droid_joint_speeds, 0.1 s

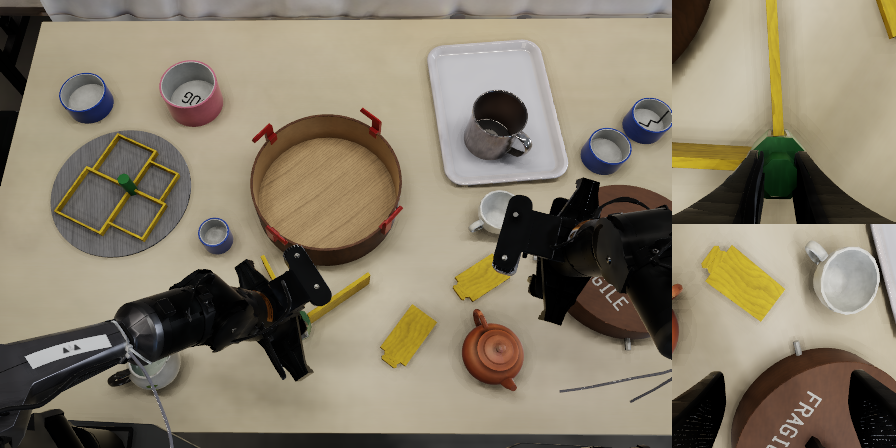R joints 9 72 -47 -1 51 -64, 257 -256 155, 30 3 -95, 92 -27 28, 67. L joints -50 92 -39 -12 24 19, 184 57 60, 18 -29 -94, -85 -53 0, 18. Camera 8 -16 849, 37 3 -93, 3 -100 -1

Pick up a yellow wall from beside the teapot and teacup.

[0.24, 0.64, -0.24, 0.00, 0.09, -1.08, 0.32, 0.00, 0.00, 0.00, 0.00, 0.00, 0.00, 0.99]
